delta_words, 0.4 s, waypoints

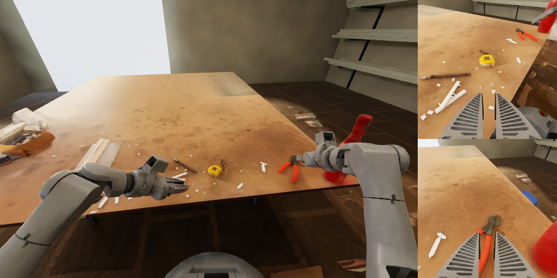R 431 502 600, 10 64 76, 99 0 -13, 31. L -104 530 468, 54 65 53, 71 -1 -71, 25. Base. Camera 598, 0 55 84, 100 0 0

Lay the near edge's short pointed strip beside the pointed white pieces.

R left 2 down 1 tipaway 0 open 2 L right 102 down 1 tipaway 0 close 1 B500500500
